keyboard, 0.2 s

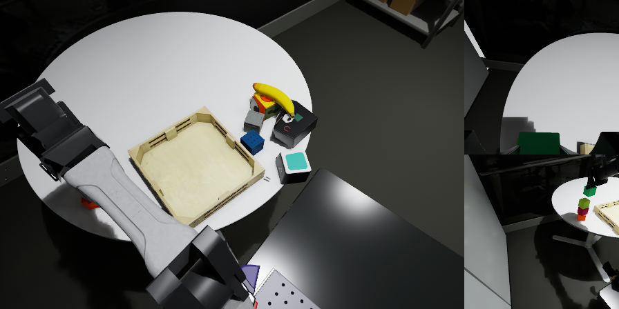R -344 535 332, -61 57 55, 67 0 74, 44. Camera 767, 1 86 51, 100 -1 0

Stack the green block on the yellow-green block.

> a9 f1 s6 q1 x5
